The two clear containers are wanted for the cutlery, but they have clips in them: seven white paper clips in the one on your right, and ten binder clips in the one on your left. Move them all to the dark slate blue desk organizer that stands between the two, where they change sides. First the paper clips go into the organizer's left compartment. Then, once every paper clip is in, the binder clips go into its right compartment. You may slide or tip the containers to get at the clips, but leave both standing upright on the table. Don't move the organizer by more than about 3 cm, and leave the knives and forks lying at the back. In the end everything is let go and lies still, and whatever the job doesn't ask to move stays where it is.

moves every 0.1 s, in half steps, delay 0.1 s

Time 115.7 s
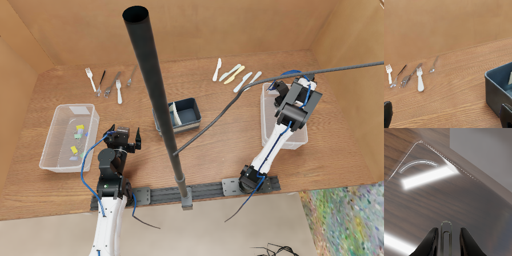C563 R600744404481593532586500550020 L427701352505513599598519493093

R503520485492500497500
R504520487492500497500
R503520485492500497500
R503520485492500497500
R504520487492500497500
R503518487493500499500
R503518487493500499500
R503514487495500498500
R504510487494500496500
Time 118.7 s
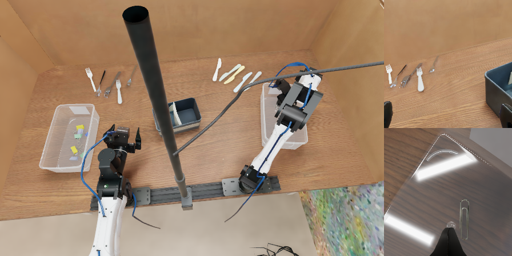C563 R599735399477595520586511549000 L427701352505513599598519493093

R520376530522498486500
R517400529523500488500
R514416522521500489500
R513422520520498490500
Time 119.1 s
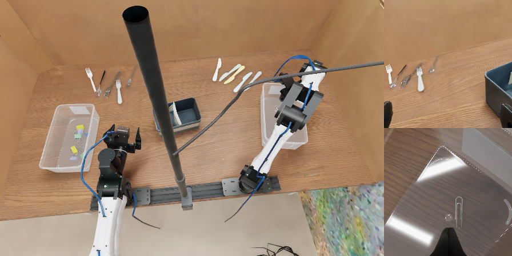C563 R600727400478595521586509550000 L427701352505513599598519493093

R512422519520498490500
R513422520520500490500
R513424520521500489500
R510432520518500491500
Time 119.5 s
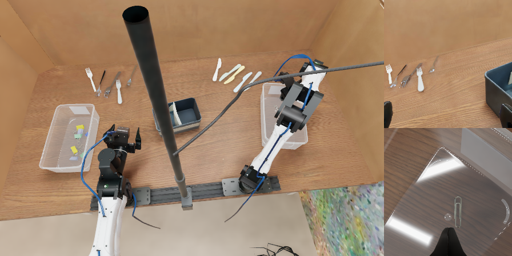C563 R600725401479595522586507550000 L427701352505513599598519493093

R505452511512500494500
R501480506
hold
R495506498
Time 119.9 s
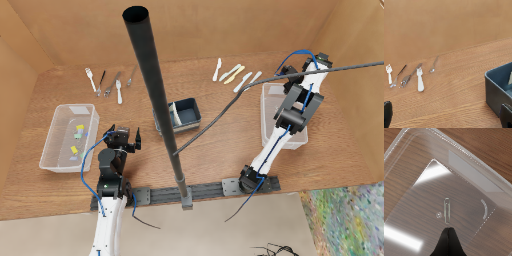C563 R602717403483594529587500550000 L427701352505513599598519493093

R497506499
R497508499
R497506499
R496506497
R499506498
R499506498
R499506498
R499506498
R499506498
R498506496
R499506498
R499506498
R499506498
R499506498
R499504498
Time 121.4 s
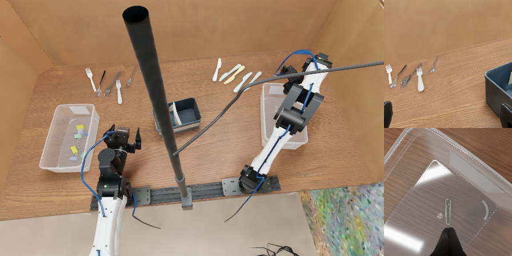C563 R601717402482594529587501550000 L427701352505513599598519493093

hold
hold
R504532494491500496521
R506554490485500492521
R509568486479500490512
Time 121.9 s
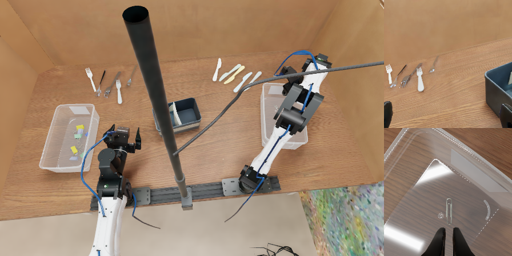C563 R601718402482594529587501550008 L427701352505513599598519493093

R509570486478498489500
R506554490484498490500
R503544496489498492500
R500538500492498493500
